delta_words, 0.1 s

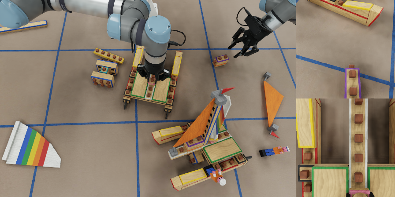R 53 728 415, 1 100 0, 98 -1 -21, 31. L 448 732 586, -48 87 -16, -32 0 95, 54. Camera 816, 4 91 41, 100 -5 0

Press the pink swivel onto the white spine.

R left 1 down 6 tipaway 0 close 31 L right 0 open 1
